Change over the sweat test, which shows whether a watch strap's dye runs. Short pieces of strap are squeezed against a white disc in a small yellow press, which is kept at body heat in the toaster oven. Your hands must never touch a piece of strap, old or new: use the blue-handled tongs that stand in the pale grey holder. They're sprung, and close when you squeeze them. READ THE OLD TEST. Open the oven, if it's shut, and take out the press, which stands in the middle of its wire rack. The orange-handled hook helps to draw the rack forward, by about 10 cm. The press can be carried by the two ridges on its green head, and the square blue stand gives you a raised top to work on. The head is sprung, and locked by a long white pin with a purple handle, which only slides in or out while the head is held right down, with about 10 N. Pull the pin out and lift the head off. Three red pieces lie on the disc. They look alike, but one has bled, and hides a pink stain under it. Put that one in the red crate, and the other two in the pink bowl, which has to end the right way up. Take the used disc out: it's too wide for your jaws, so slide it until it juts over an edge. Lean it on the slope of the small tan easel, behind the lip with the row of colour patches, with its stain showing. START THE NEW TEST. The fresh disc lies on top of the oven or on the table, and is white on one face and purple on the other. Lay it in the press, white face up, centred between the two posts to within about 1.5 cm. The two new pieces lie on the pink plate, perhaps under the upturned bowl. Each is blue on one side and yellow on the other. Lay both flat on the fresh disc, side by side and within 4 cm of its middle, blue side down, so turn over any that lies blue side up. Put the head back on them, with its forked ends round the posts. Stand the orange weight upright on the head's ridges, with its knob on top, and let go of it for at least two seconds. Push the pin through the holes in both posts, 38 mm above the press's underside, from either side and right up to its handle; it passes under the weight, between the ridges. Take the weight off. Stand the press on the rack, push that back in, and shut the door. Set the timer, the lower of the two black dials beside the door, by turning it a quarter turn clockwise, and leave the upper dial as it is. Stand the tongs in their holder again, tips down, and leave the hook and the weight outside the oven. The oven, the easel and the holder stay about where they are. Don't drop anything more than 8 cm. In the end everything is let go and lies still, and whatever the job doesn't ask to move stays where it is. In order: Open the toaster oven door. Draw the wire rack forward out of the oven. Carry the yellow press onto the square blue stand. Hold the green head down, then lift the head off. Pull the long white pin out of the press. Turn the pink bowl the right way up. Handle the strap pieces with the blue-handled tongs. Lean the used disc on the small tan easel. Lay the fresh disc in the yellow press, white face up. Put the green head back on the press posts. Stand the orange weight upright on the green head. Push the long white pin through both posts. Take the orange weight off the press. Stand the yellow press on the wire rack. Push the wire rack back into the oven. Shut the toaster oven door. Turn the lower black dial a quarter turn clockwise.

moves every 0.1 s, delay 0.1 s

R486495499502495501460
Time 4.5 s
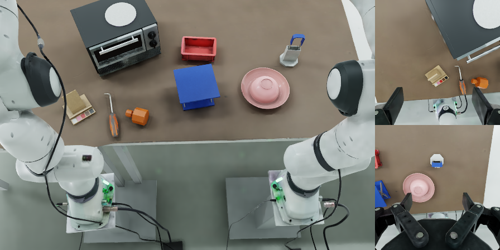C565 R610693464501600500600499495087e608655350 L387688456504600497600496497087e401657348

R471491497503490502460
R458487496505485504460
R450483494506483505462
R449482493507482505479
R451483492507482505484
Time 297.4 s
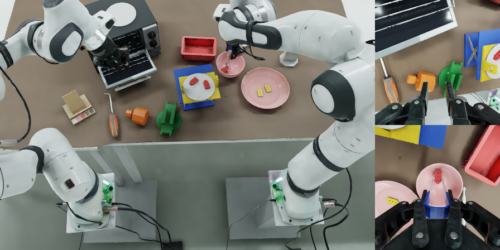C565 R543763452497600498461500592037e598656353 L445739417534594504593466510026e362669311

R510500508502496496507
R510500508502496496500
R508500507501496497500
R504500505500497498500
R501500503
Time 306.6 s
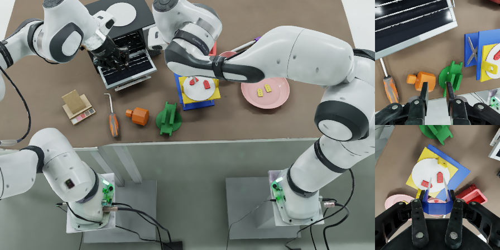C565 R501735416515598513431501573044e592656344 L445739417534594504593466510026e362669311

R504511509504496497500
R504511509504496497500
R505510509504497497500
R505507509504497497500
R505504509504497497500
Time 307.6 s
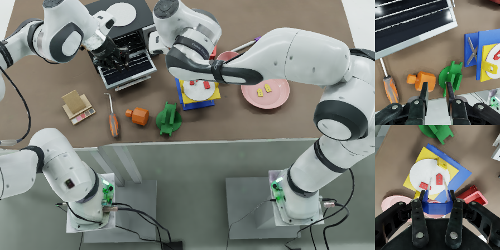C565 R502739417516598515430500572044e592656344 L445739417534594504593466510026e362669311

R502500504502498498500
R501500503
R501501502
hold
hold
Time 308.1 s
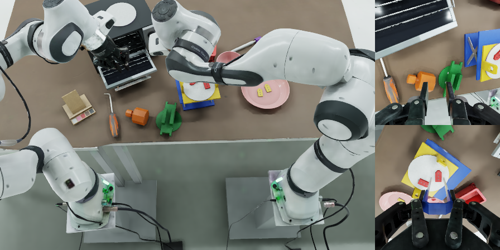C565 R502739418517597517429500570044e592656344 L445739417534594504593466510026e362669311

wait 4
R499500500
R498500501
hold
hold
R499504501
R499508501
R499512501
R500515500
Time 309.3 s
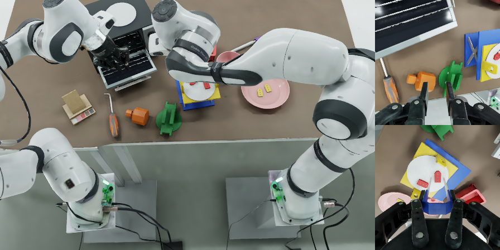C565 R502741419517597517428500570044e592656345 L445739417534594504593466510026e362669311

R501511500
R502507499
R502503499
R503503499
R503503499500501500460
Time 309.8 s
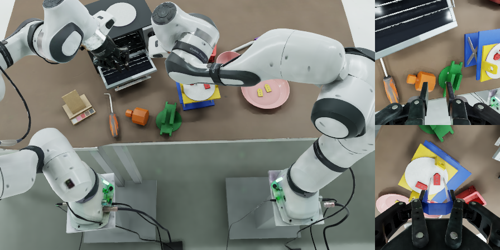C565 R501743419517597517428500569044e591656345 L445739417534594504593466510026e362669311

R503503499500501500460
R503503499500501500460
R503503499500501500463
R503503499500501500463
R503503499500501500463
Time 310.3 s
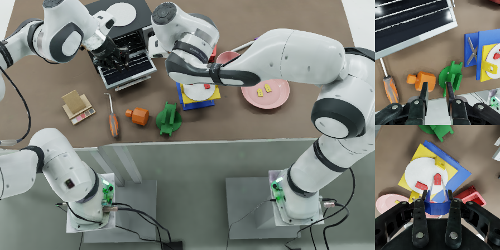C565 R501743419517597517428500569037e591656345 L445739417534594504593466510026e362669311

R503503499
R503503499
R503503499
R503503499
R503492499
R503481499
R503470499
R502460499
R501450498
R499446497
R498456497
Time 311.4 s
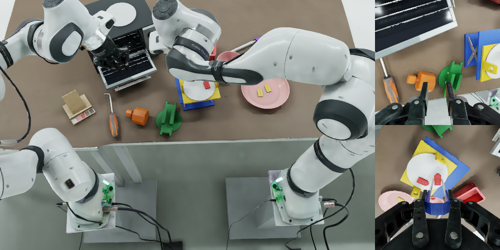C565 R502736420517597518429499571037e592656344 L445739417534594504593466510026e362669311

R497469496
R497480496
R497485495498498500490
R497486495498498500490
R497486495498498500490
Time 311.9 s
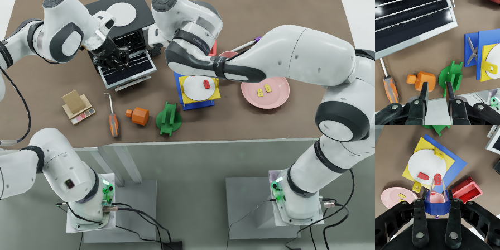C565 R503731420517597519430499571037e593656343 L445739417534594504593466510026e362669311

R497487495
R497490495
R497495496
R497499496
R499502498
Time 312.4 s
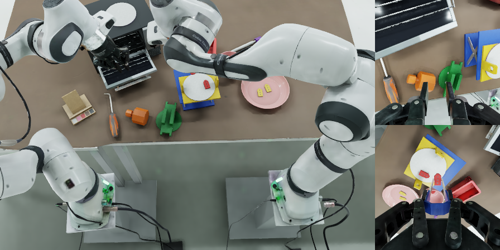C565 R502727419517597518428499570037e593656343 L445739417534594504593466510026e362669311

R500502499
R500502500
R500502500
R501502501
R501502501
R501502501
R501502501
R500502501
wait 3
R511507508498497500490
R522512517497495501490
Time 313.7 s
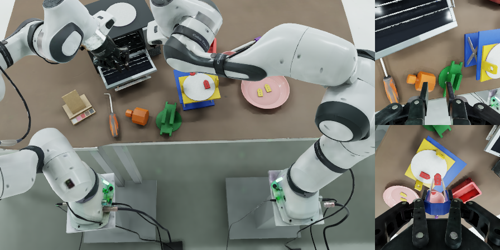C565 R502728419517597517428500570037e593655343 L445739417534594504593466510026e362669311

R531515525496494503490
R536516529496493504490
R539515528496492505490
R539513525497492505490
R538512523498492505490
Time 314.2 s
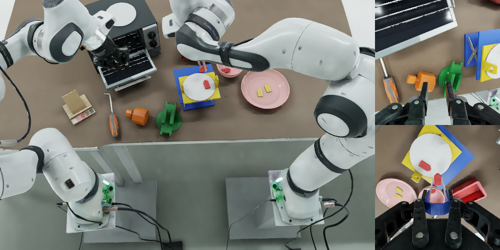C565 R512735429514598511423505563037e595655345 L445739417534594504593466510026e362669311

R538511522498492505490
R537512522498492506490
R537512523498492506490
R538513523498492506490
R537513523498492505490
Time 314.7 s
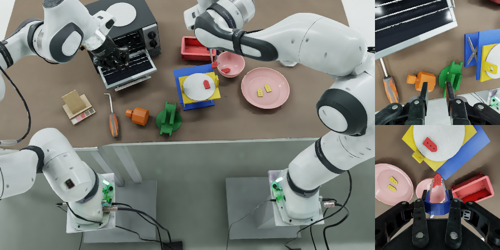C565 R528741441508600505416504554037e598655346 L445739417534594504593466510026e362669311

R536513523498492505490
R535513524498492505490
R534513525498492506490
R528522523498493505490
R521529520499494504490
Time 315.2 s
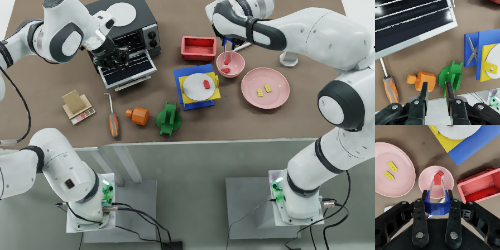C565 R540746449503600501411502545037e600655347 L445739417534594504593466510026e362669311

R511526514500496502490
R503527508
R498524505
R497522503
R497516503
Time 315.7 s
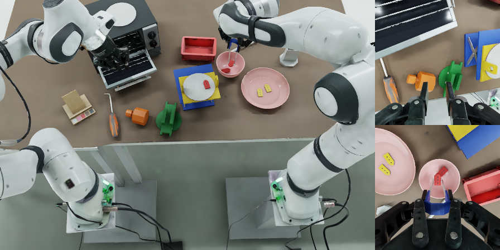C565 R545756453501600499409502542037e599656351 L445739417534594504593466510026e362669311

R497514503
R497512503
R497512503
R497512503
R497512503
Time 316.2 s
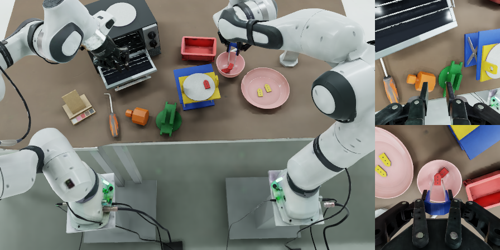C565 R545761453501600499409502542037e598656353 L445739417534594504593466510026e362669311

R497511503
R497511503
R497508503
R497505503
R497503503
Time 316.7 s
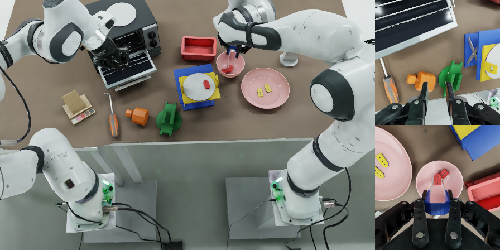C565 R545764453501600499409502542037e598656354 L445739417534594504593466510026e362669311

R497501503501500501514
R498501502501500501507
R498501501500500501507
hold
hold
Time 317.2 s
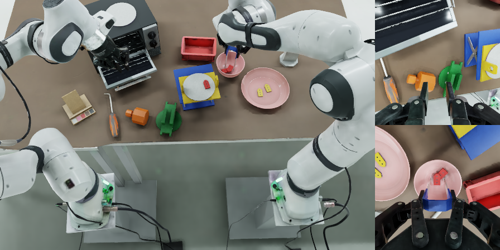C565 R545764453500600500409500542045e598656354 L445739417534594504593466510026e362669311

hold
hold
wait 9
R500484500
R500467500
R500451500500499500500
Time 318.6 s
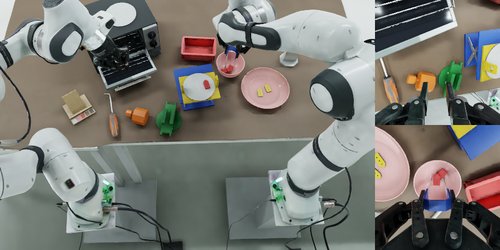C565 R544764454500600500409500542044e598656353 L445739417534594504593466510026e362669311

R501438498
R498425490503493500500
R496418483505487500500
R489418470507481500500
R485421460508478500500
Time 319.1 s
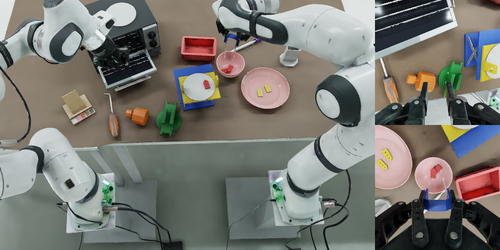C565 R542744453498600502406498534044e600655348 L445739417534594504593466510026e362669311

R484437455508479499500
R485452454508482498500
R487465455507484497500
R495479465506489496500
R496487464506489496500
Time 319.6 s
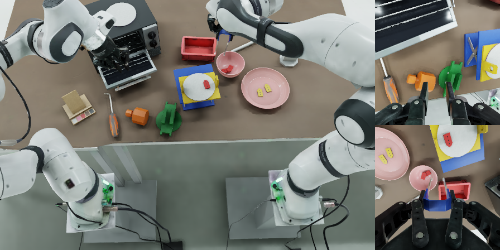C565 R531725440494599510401493509044e606654336 L445739417534594504593466510026e362669311

R496491462507488495500
R492492458508486495500
R496492465508489496500
R497499467509489496500
R497506468511488496500
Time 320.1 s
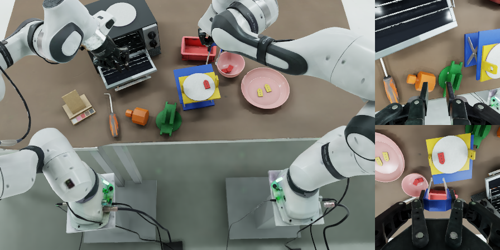C565 R523723425493599512401494492044e610654329 L445739417534594504593466510026e362669311

R495513466512486496500
R499511473511489496500
R505515479510491496500
R509516488509493496500
R511518492509494496500
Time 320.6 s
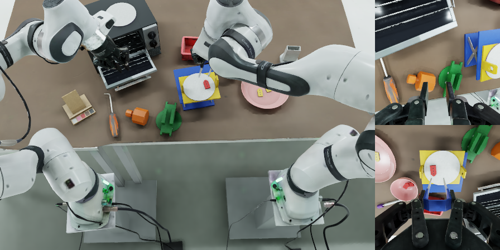C565 R518730415491598516403495477044e613655324 L445739417534594504593466510026e362669311

R510516494508495496500
R511513496508497496500
R512509498507498497500
R512505500507499497500
R512503501507500497500
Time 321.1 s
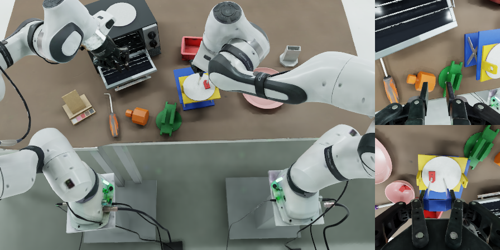C565 R518738413491598517404496473044e614655324 L445739417534594504593466510026e362669311

R512502502507500497500
R511502502507500497500
R511503502506500497500
R512502501506500497500
R512502501506500497500
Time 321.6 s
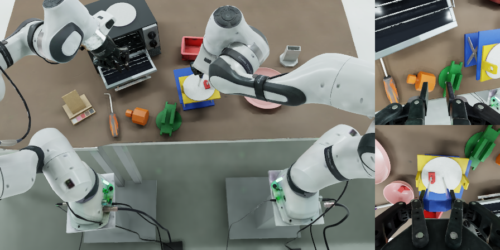C565 R517740413491598518404496473044e614655323 L445739417534594504593466510026e362669311

R513501501506501496500
R513501500505501496500
R513500500505501496500
R513500500505501496500
R512499500505501497500
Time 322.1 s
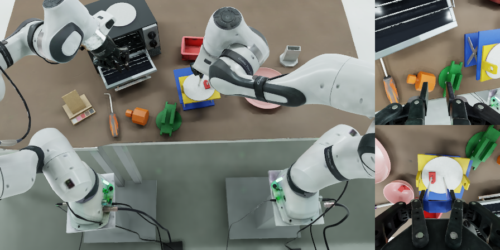C565 R518740413492598520404497472044e614655323 L445739417534594504593466510026e362669311

R509498500504502498500
R506498501
R503497502
R501497503
R498496503
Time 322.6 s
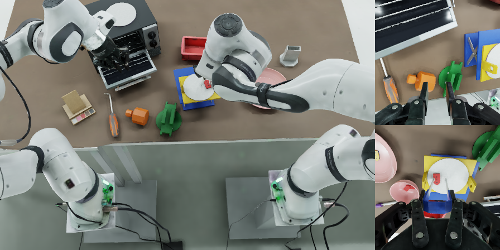C565 R521741413494597523404501473044e615655321 L445739417534594504593466510026e362669311

R497497502
R497497501
R497498501
R497498501
R498498501
R498498501
R498498500
hold
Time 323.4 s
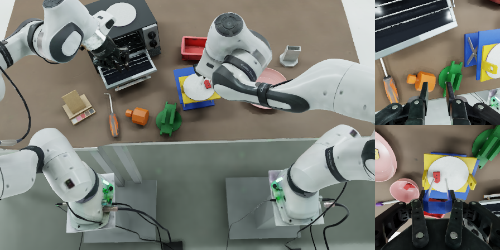C565 R521740413494597524404500474044e615655321 L445739417534594504593466510026e362669311

hold
hold
hold
hold
hold
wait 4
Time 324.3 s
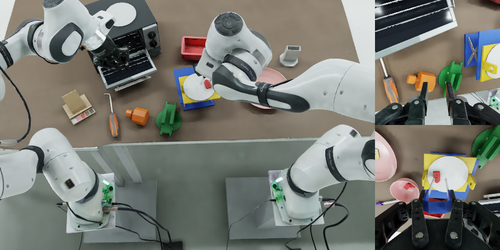C565 R521740413494597524404501474044e615655321 L445739417534594504593466510026e362669311

hold
R501502499499499500500
R503502498499498500500
R505502497499497501500
R507502496499496501500
R507502496499496501500
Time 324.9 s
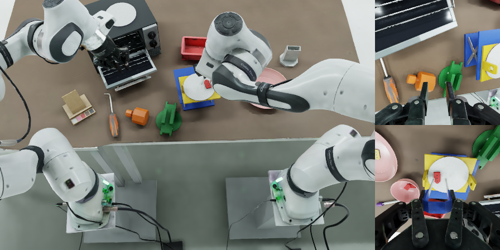C565 R521740413494597524404501473044e615655321 L445739417534594504593466510026e362669311

R507502496499496501500
R506506496499497501500
R506511496500497501500
R506515496500497501500
R505517496500497501500
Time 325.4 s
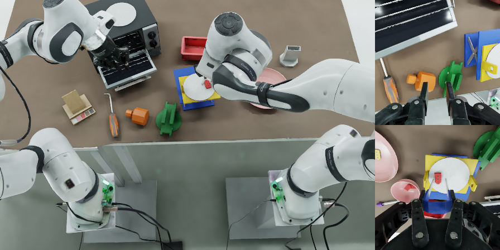C565 R522741413495597523404502473044e615655321 L445739417534594504593466510026e362669311

R503514498500497502500
R501510499501497502500
R501508499501497502500
R501508499501497502500
R501508499501497502460
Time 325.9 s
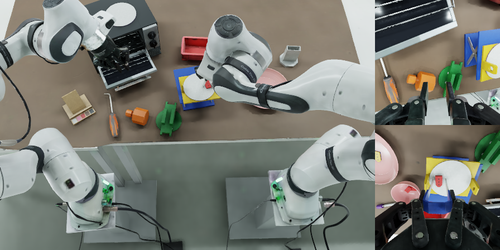C565 R522743412495597523404502473044e615655321 L445739417534594504593466510026e362669311

R502508499500497502460
R503508498500497502460
R504507498500498501463
R504507497500499501462
R504506497500499501462
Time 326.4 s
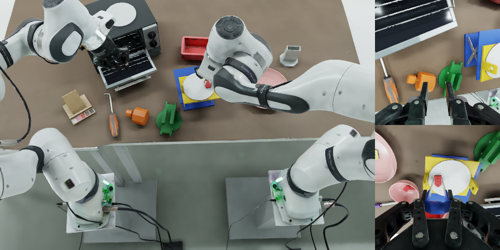C565 R522743413494597524404501471038e616655321 L445739417534594504593466510026e362669311

R504506497
R504506497
R504506497
R504506497
R503495497
